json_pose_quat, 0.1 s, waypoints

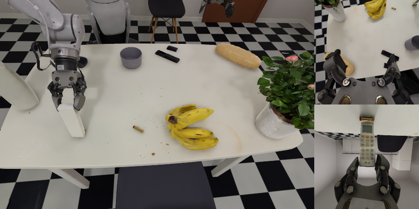R 652 -169 127, 77 -13 -62, 16 99 -2, 50. L 355 452 230, 75 -30 -59, -37 -93 1, 121. Camera 990 -12 541, -56 21 -80, 27 96 6
{"right": {"position": [0.652, -0.169, 0.127], "rotation": [0.434, 0.066, 0.898, -0.043], "gripper": 0.050}, "left": {"position": [0.355, 0.452, 0.230], "rotation": [0.088, 0.876, -0.166, 0.445], "gripper": 0.121}}

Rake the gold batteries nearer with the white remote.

{"right": {"position": [0.629, -0.163, 0.124], "rotation": [0.428, 0.080, 0.899, -0.045], "gripper": 0.008}}
